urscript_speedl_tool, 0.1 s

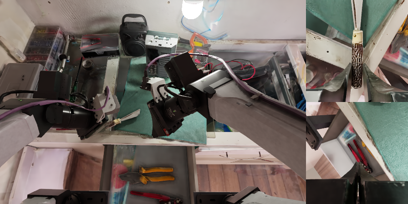R 4 490 121, -63 77 -8, 59 54 60, 0. L -168 531 154, 53 82 20, 40 -3 -91, 18. Camera 568, 0 91 41, 100 0 0

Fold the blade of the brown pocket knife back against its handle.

speedl(in_tool([-0.008, -0.002, 0.004, -0.04, -0.02, 0.00]), a=5) # right
rq_move(255) # right
speedl(in_tool([0.022, 0.019, 0.014, -0.21, 0.03, 0.23]), a=5) # left
rq_move(255) # left
